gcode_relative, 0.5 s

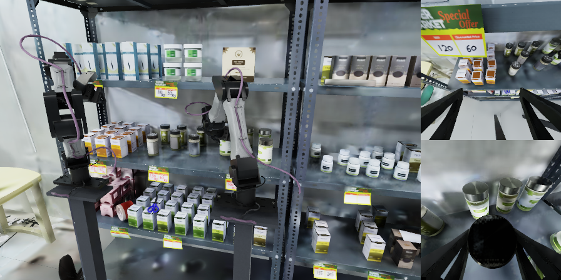R 493 -158 101, 87 -28 -42, -30 -95 3, 65. L 192 356 308, 84 1 -54, 0 -100 -2, 90. Camera -730 -366 477, 93 22 -31, 23 -97 0

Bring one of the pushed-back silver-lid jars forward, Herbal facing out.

T1 G91 G1 X-12.2 Y18.7 Z30.4 A0.1 B-0.8 C12.0 S51.8
